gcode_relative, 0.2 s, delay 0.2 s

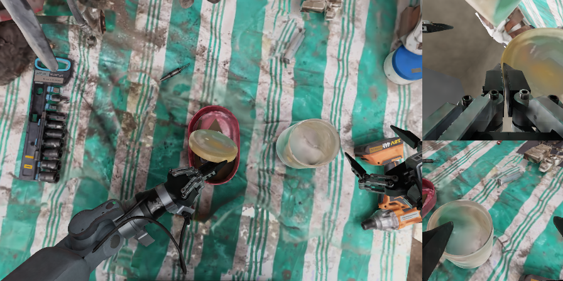R 359 -309 217, 69 36 -63, 50 -86 6, 101. L 317 -32 149, 50 -86 -5, 63 41 -67, 3. Camera 299 1 856, 9 -1 -100, 0 -100 1

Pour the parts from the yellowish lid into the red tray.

T1 G91 G1 X0.0 Y0.0 Z0.0 A0.0 B0.0 C0.0 S101.4
T2 G91 G1 X0.6 Y-0.6 Z1.7 A-0.1 B0.3 C0.1 S0.0
